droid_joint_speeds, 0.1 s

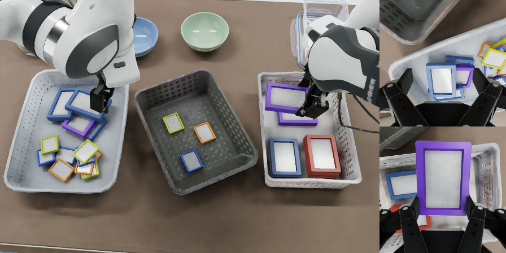R joints 12 -3 3 -130 17 131 -80, 500 -213 122, 4 24 -97, 100 -7 2, 66. L joints -23 -1 -6 -124 9 120 78, 484 222 116, 1 16 -99, -95 31 4, 87. Camera 11 -2 858, 48 4 -88, 8 -100 -1

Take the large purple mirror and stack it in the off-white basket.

[-0.11, 0.24, -0.07, 0.08, 0.03, 0.09, -0.41, 0.42, 0.02, 0.11, 0.03, -0.07, 0.29, 0.11, -0.18, 0.00]
